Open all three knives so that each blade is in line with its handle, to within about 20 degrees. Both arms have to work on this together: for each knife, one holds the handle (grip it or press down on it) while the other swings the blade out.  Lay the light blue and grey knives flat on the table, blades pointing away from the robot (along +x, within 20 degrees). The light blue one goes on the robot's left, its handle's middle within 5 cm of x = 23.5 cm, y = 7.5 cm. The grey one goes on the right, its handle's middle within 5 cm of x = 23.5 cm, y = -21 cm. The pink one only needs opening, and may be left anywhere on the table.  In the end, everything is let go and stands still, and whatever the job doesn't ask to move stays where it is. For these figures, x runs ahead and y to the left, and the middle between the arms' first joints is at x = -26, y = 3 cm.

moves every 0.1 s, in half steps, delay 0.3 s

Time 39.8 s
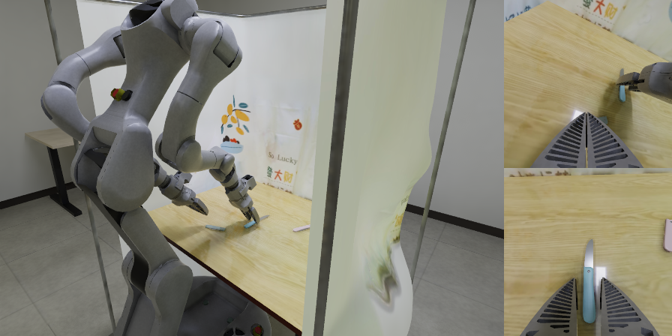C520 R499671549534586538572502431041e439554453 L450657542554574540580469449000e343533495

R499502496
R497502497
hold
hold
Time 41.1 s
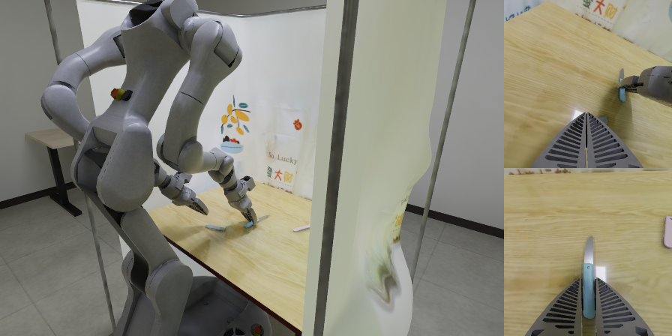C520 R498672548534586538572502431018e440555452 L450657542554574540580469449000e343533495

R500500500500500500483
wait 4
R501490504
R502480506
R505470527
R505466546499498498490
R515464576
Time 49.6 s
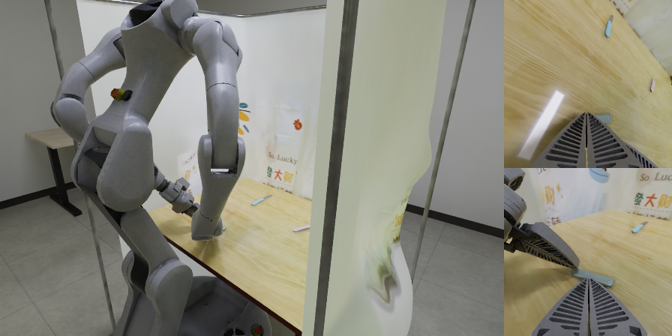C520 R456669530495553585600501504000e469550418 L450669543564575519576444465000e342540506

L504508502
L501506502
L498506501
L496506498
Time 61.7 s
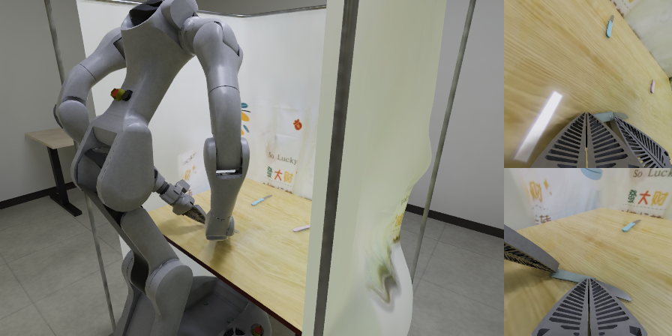C520 R467672535496553585600501504000e472553422 L451671544565574519575443465000e343542507

R495496538 L492508494
R491496539 L492508494
R488498542 L492508494
R484498540 L492508494
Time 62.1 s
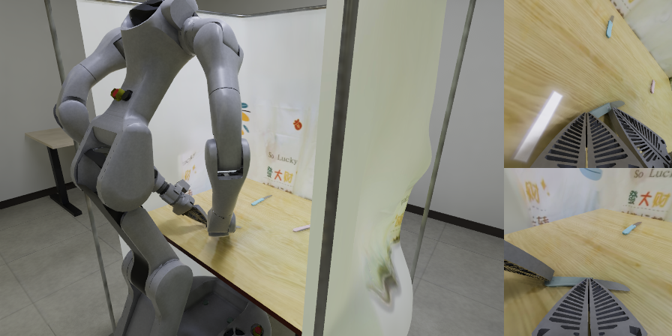C520 R468672542496553585600501504000e472555424 L451671544565573519575443465000e343542507

R480498538 L492508494
R477498532 L492508494
R475496529 L492508494
R475498524 L492508494
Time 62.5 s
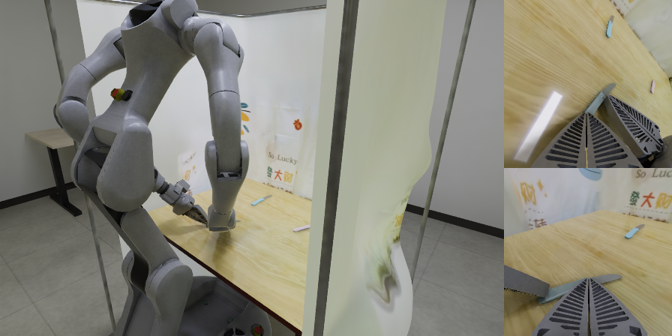C520 R468672548496553585600501504000e471557427 L451671544565573519575443465000e343542507

R477498519 L492508494
R484494509 L492508494
R491492502 L492508494
R495488497e494494490 L492508494
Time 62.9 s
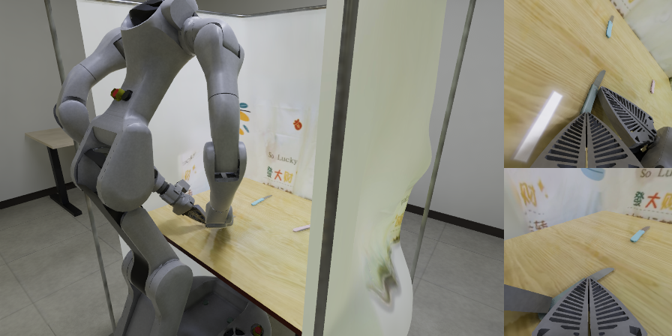C520 R465672553496553585600502504000e470558430 L451671544565573519575443465000e343542507

R496486493e493492485 L492508494
R492490494 L492508494
R490496495 L492508494
R493500495 L492508494
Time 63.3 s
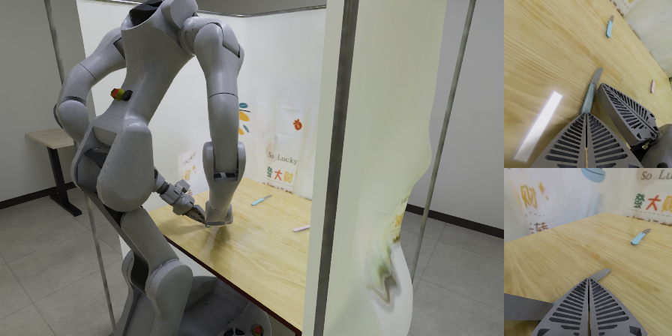C520 R465669553496552585600501504000e469557429 L451671544565573519575443465000e343542507

R495500497 L492508494
R495500497 L492508494
R495500497 L492508494
R495500497 L492508494
R496500498 L492508494
L492508494
L492508494
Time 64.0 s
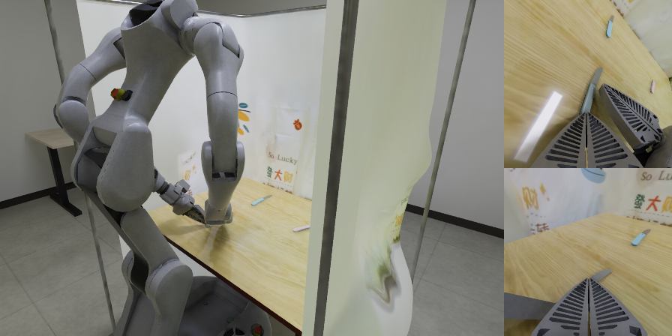C520 R464669553496553585600501504000e469557428 L451671544565573519575443465000e343542507

L492508494
R497494500502500499540 L495502497
R499492498502500499540 L500494500
R502488496493508504529 L497490500
R503484495485514507507 L496488498
R495484491473526515500 L488482495498492501500
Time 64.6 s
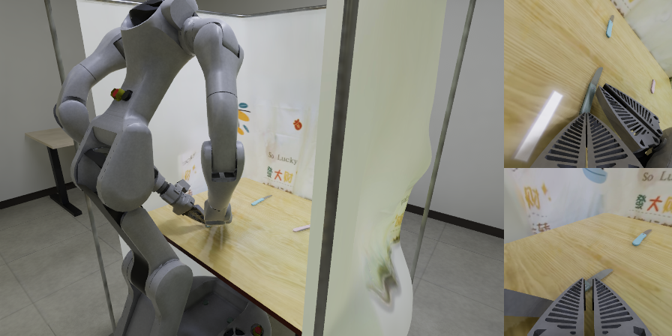C520 R463669552495552585600501505035e468556427 L451671544564574519575444465000e343541506

R491482489465534517500 L482474494498486501500
R478480495460542518500 L474468491498480501500
R473484499459550519500 L467468489501476502500
R471494506460554518500 L459476485501472502500
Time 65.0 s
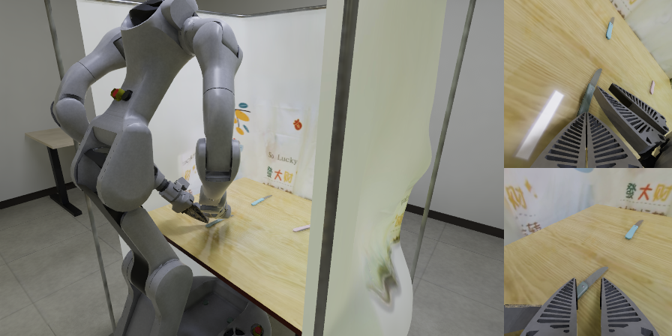C520 R464666551504566575599508488041e461553425 L449667544563575521577444469000e342538503

R472502510462554514500 L456482479498472501500
R479500512479532510500e428492576 L471490485498482501500e509472461
R482502513484530506500 L476496484500484500500
R498508501488520502500e474498546 L487498490502490499500e509488479
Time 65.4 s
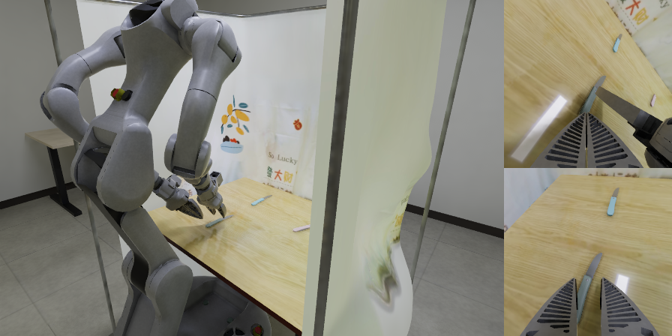C520 R460665550520586548586508450041e444552435 L442662542558575532581445483000e342531494

R492498512497508503500e504508517 L494500492e504494492
R501498504e521514498 Le500498497
R502496506e523514496 Le500498497
R501504504488516502500 L486498493500490500500
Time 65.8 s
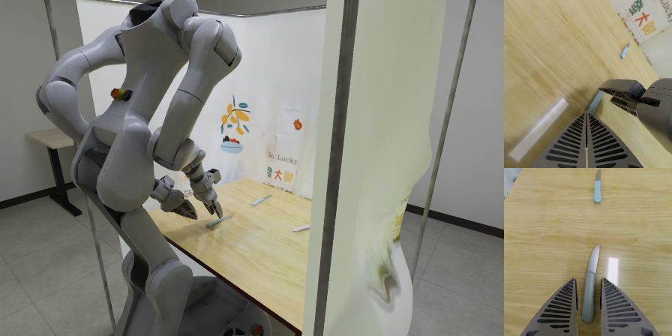C520 R458666551522589539579507439041e435551446 L439662541556575536582444489000e344528489

R501504504488516502500e485500544 L486498493500490500500e505490488
R495496512497508503500e503506519 L494498492e499494496
R500500506496508498500 L495500497500496500500
R501502504496506498500e503504516 L493502498e502498499
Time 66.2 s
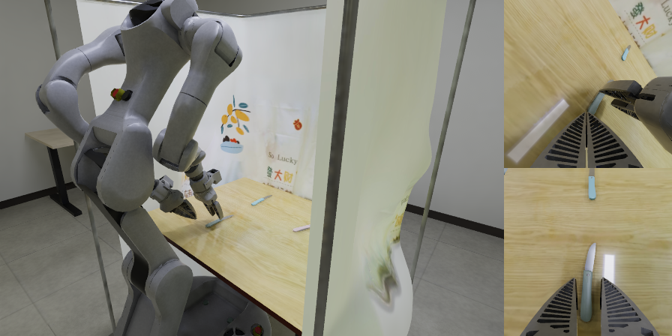C520 R458666551524591532574504433041e436552449 L437662540554575538583444492000e344527488

R496500508496510501500 L492504494500494500500
R500498506497508500500 L496502495
R498498507 L500500494
R503498503
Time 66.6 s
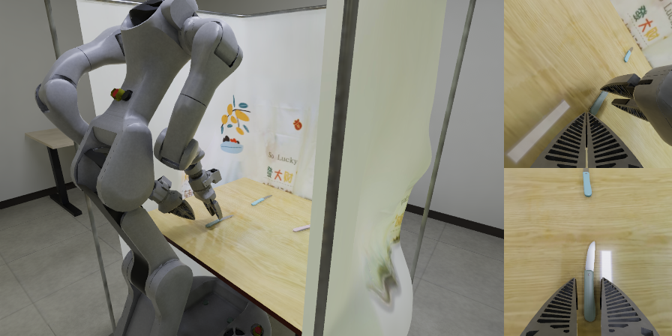C520 R458667551527592528571501430041e436552452 L435662540553575540583445494000e345527487

R503498503
R503498503
R503498503
R503498503
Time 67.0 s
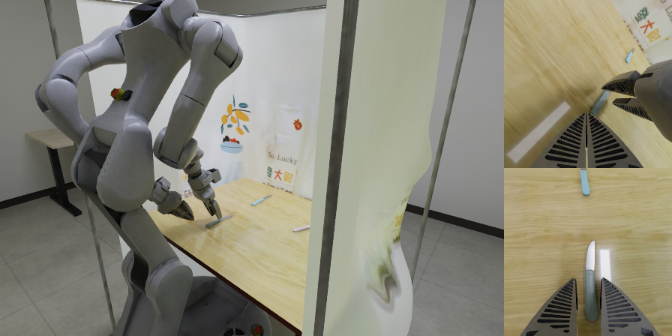C520 R457667552527592528570501428041e435552454 L435662540553575540583445494000e345526487

R503498503
hold
hold
hold
hold
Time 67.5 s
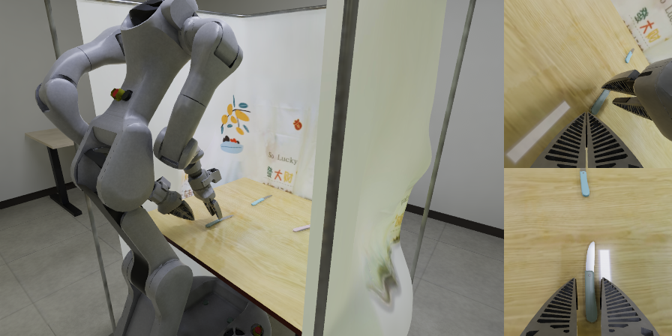C520 R458667552527592528570501428041e436552454 L435662539553575540583444495000e345526486

R499502498
R500506497500496500500
R499510496
R497512497500494500500
R496512498
R497512500501494502500e494496502
R497512500e494496502
R494510492
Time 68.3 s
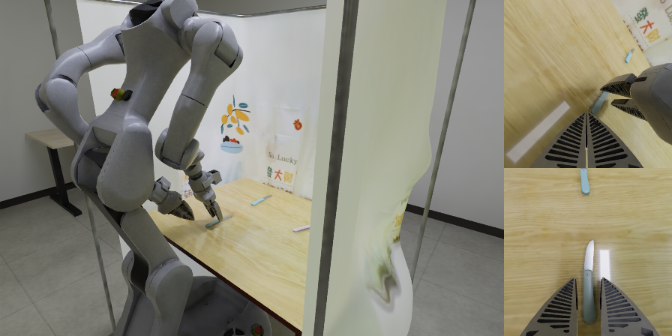C520 R458669551526592528572501430041e436553454 L435662539553575540583444495000e345526486

R494508492498496501500
R492506491
R494506492e502500496 Le500500500
R491504492
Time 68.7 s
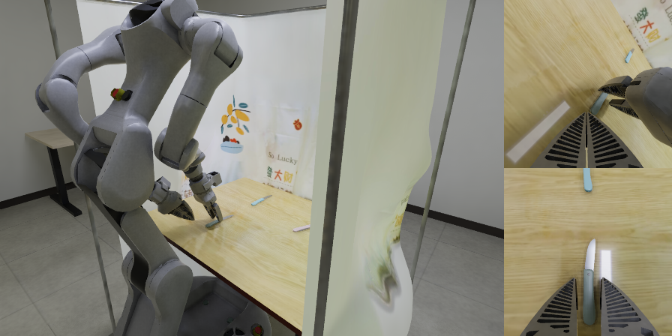C520 R458671551525592529573502431041e436553454 L435662539553575540583444495000e345526486

R488504492
R485504492
R489504493
R492502496
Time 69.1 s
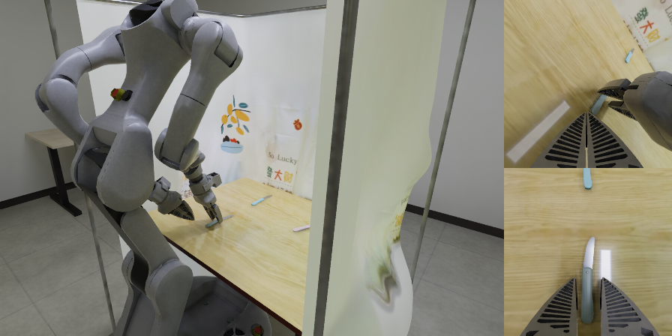C520 R457672550525592529573501432041e436553453 L435662539553575540583444495000e345526486

R493500498
R492500499
R492500499
R493500498
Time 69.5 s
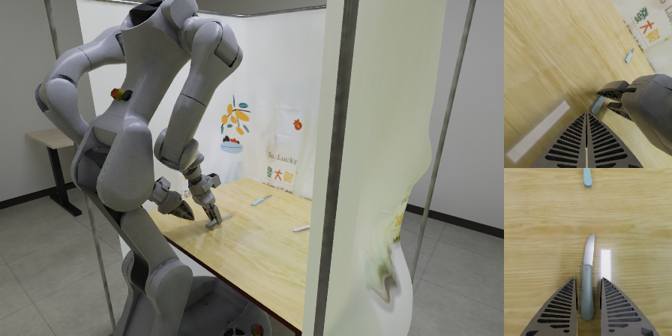C520 R457672549525592529573501432041e436553453 L435662539553575540583444495000e345526486

R493500498
R494500500
R494500500
R494500500
R494500500
R494500500
R496500501
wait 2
R497500500500500500460
R497500500500500500460
R498500501500500500480
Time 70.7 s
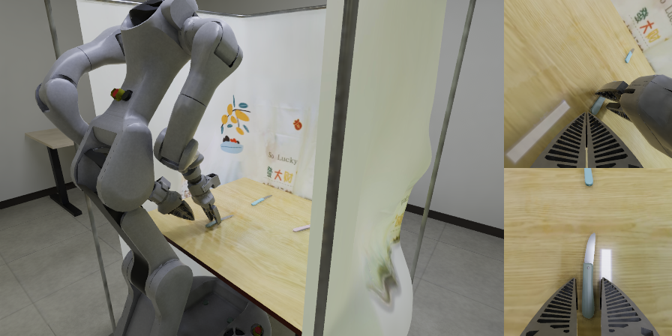C520 R456672549525592529573502432041e436552452 L435662539553575540583444495000e345526486

R500500500500500500483
R500500500500500500483
R500500500500500500483
hold
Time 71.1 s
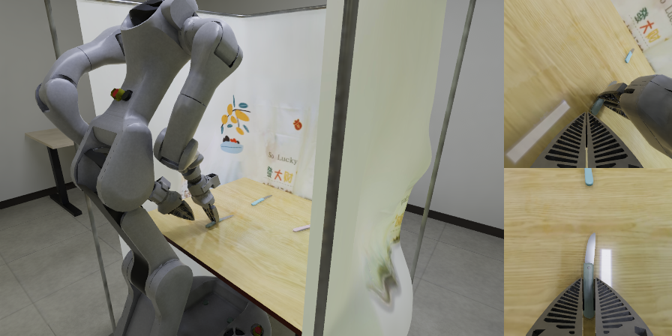C520 R456672549525592529573502432018e436552452 L435662539553575540583444495000e345526486

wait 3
R503492500
R506484500
R526478499
R544476497
R570478499e500500506
R582480501e502502514
R589482506
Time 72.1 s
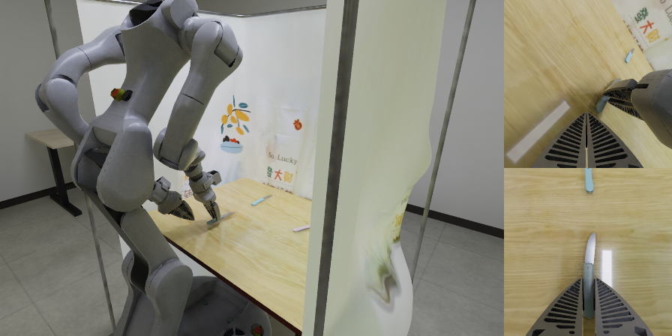C520 R460668550525592530574502432018e436553452 L435662539553575540583444495000e345526486

R603484507500498500490
R619484514502496499490
R626486516e551530533
R632488516500496497490e561532540
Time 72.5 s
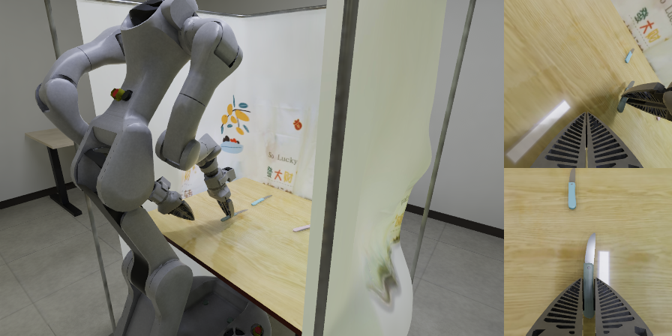C520 R481664550524593529574502433018e441556455 L435662539553575540583444495000e345526486

R635490517499496498490
R638492517500496500490
R639494518502496499490
R636498515502496499490
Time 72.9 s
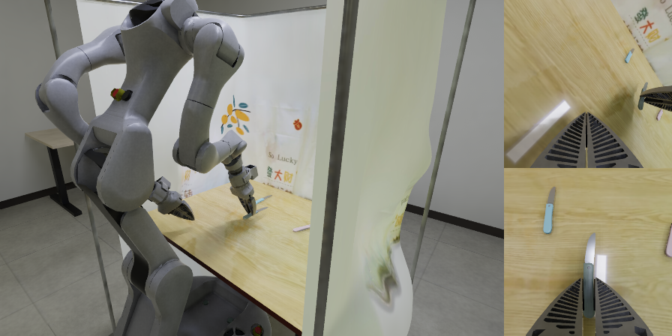C520 R507663552524593529576501435018e454562461 L435662539553575540583444495000e345526486

R635502514500496497490
R629504513
R623504511500498500490e609502520
R611508511e602496515
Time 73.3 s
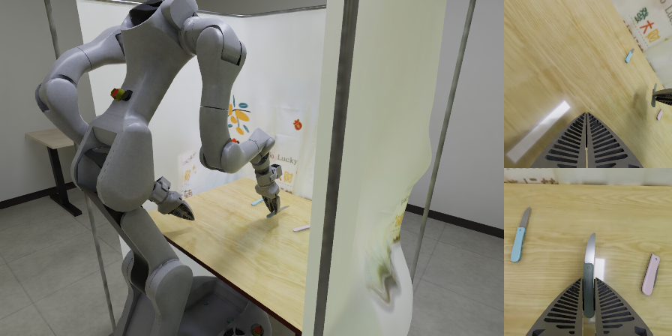C520 R529664555523592530577502437018e470565466 L435662539553575540583444495000e345526486

R614510508499498496490
R583514511
R570516509
R545516507
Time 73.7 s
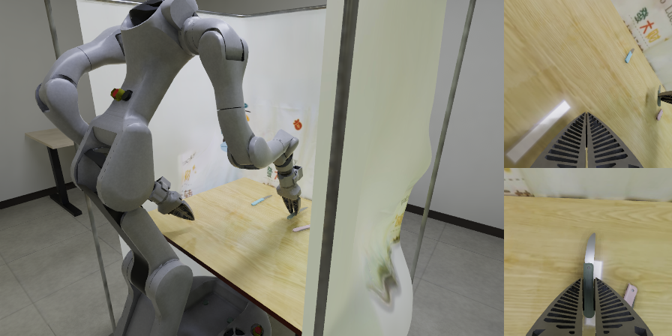C520 R551667556522593530578502438018e489565471 L435662539553575540583444495000e345526486

R528512505
R512508505
R508504504
R505502503
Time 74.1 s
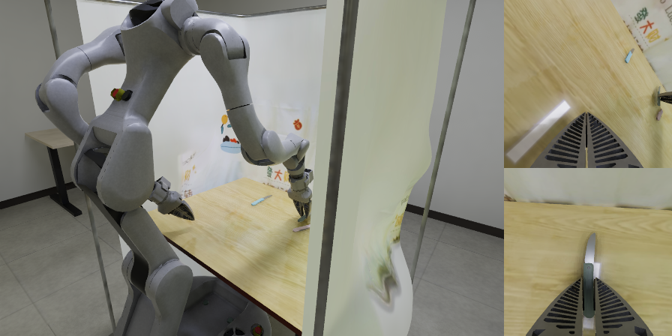C520 R558671557522593530579501438018e495564473 L435662539553575540583444495000e345526486

R504500502
R504498502e510498494
R503498503e510498494
R510496499
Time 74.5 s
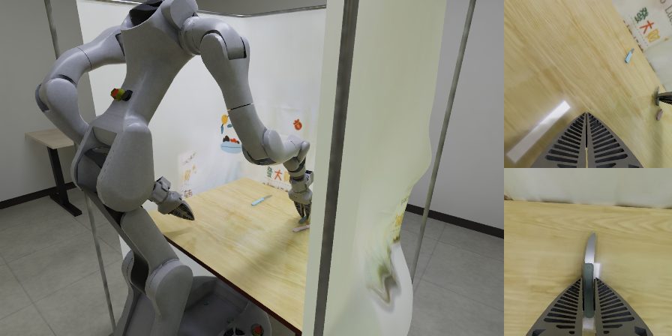C520 R559672557522593530579501438018e496564473 L435662539553575540583444495000e345526486

R507496502
R505498503
R503498503
R503496503
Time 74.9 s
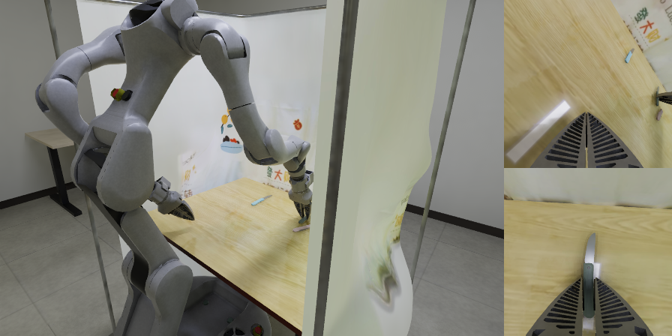C520 R559672557523593530579501438018e497564473 L435662539553575540583444495000e345526486

R503496503
R503498503
hold
R503498503
R503496503
R503496503
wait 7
R500500500500500500526 L506500508
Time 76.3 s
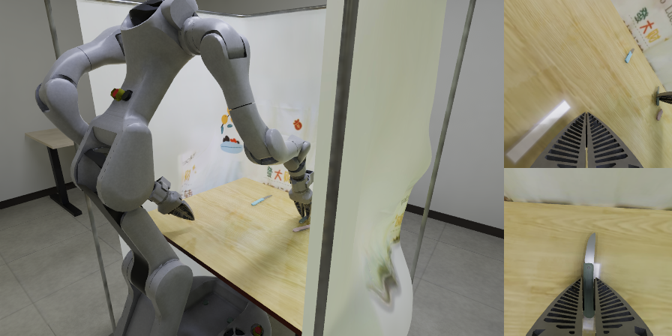C520 R559671557523592530578501438018e497564473 L435662539553575540583444495000e345527487

R500500500500500500526 L512498514499502498500
R499494498500500500522 L532496528499506498500
R499490498 L542494540500510500500
R497482487503498500500 L563492549500514500500
R495476478504498499500 L577490553500516500500
R489476465510494497500 L596488552502516499500
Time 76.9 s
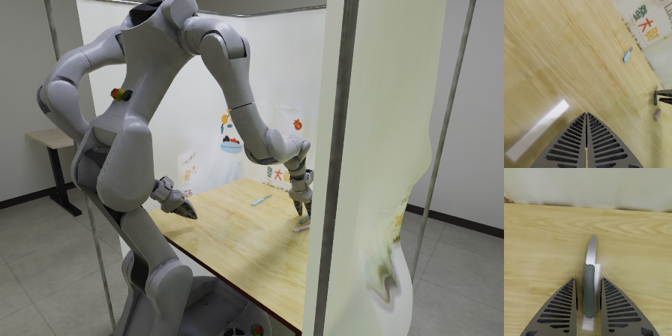C520 R559670558523592531579501438042e497564471 L441662543555575537582444492000e345530489

R482476457515490496500 L611488547503518497500
R479482442519486492500 L628488533503522497500
R478486434521484490500 L635488527503524497500
R477498423524482488500 L644490515503524497500
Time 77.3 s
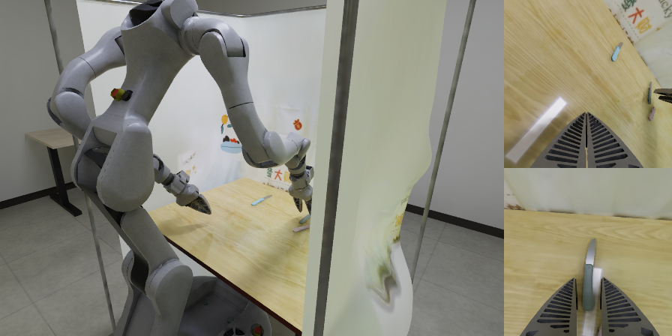C520 R558664554524589539581503442042e495563459 L458660551559575531581444484000e349540497

R477502423525482486500 L644494506503524497500
R472510421525482486500 L645496495502522496500
R475516424527482485500 L646498489502522496500
R477524430524484485500 L641502480502522496500
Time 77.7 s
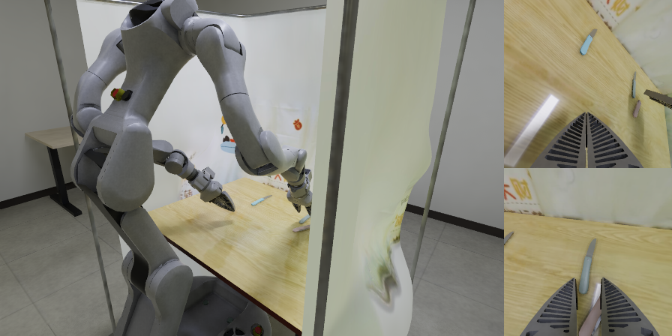C520 R554660542526576560589506455042e490558433 L490659551565574519575442468000e363554508

R481526437522486486500 L635504477505522496500
R479530457521488488500 L626508472505520496500
R483534467519490489500 L620510472503520495500
R491524489515492493500 L609512473503518495500
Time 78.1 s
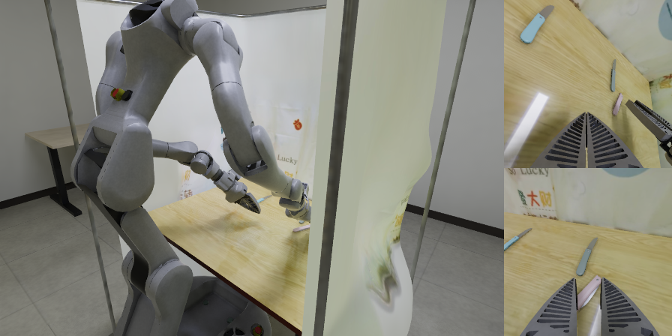C520 R552663532526562574593504465042e485554424 L513660546569572511569441458000e378562518

R497514500509494495500 L597514478503516495500
R497506505505496496500 L578516481502512496500
R495502504 L565520484502510496500
R493500504 L545516491502508496500e547498549
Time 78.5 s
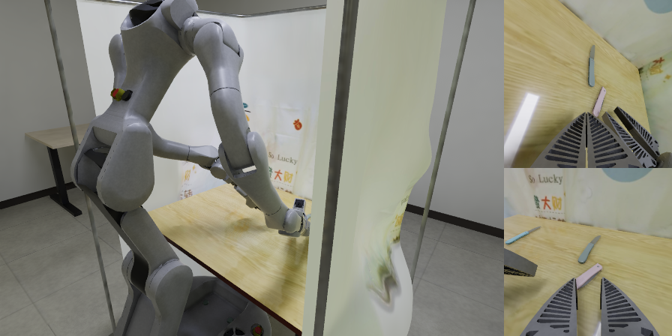C520 R551668527525553581595501470042e482557429 L534664538571570502561439449000e395565528

R491502502 L528512499e532498544
R493502501 L509510513
R493502501 L502504512
R491500502 L500502506
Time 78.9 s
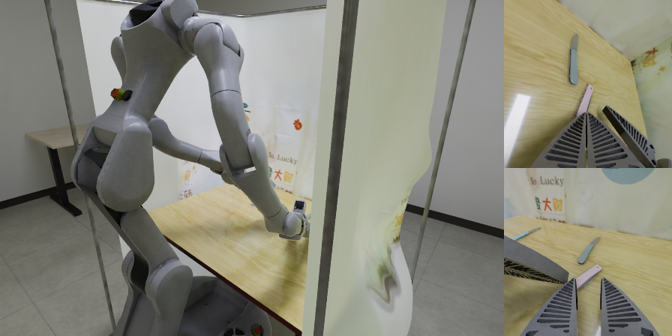C520 R551668528526552582595501470042e483558431 L544667534573568498556438446000e405565535

R491500502 L498502504
R493502501 L498502504
R493504498 L498502504
R492504499 L500500506
